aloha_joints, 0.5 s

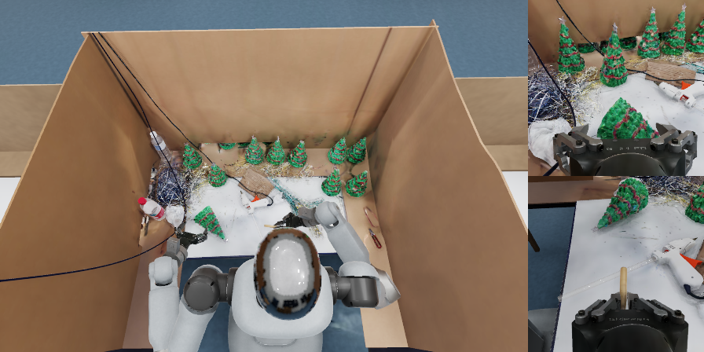R joints -65 60 6 116 -15 -34 -73, 310 4 62, 4 72 -69, 100 -7 -1, 11. L joints 128 -71 -74 -135 -28 32 30, 303 355 136, 79 -19 -59, -24 -97 -1, 102. Camera -93 37 1354, 46 1 -89, -1 -100 -2
[2.234, -1.243, -1.299, -2.361, -0.484, 0.550, 0.523, 1.00, -1.130, 1.050, 0.098, 2.020, -0.259, -0.587, -1.270, 0.11]

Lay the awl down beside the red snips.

[2.234, -1.243, -1.299, -2.361, -0.484, 0.550, 0.523, 1.00, -1.125, 1.025, 0.098, 2.041, -0.207, -0.599, -1.231, 0.00]
